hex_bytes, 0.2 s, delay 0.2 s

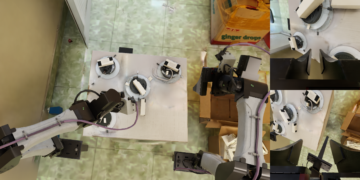R 275 847 233, -38 82 44, 92 35 14, 84. L -90 940 220, 43 76 48, 7 50 -86, 23. Camera 1037, 0 97 25, 100 0 0

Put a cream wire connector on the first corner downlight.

80080080080080080008F8017F488F80A8AE98CCD2
